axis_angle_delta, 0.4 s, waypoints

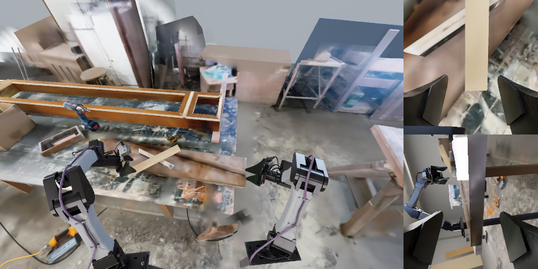R 354 -304 22, 56 81 -18, -7 -17 -98, 87. L 432 330 90, 33 -74 -59, -92 -39 -3, 77. Camera -70 -33 852, 67 -3 -74, -8 -100 -3

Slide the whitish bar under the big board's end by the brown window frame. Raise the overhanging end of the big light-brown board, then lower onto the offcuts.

right position: 2.5 1.3 -0.1; rotation: -0.55 -0.52 -0.65 3.4
left position: 0.5 -0.6 -2.7; rotation: 0.56 -0.05 0.82 0.4; gripper: 7.7
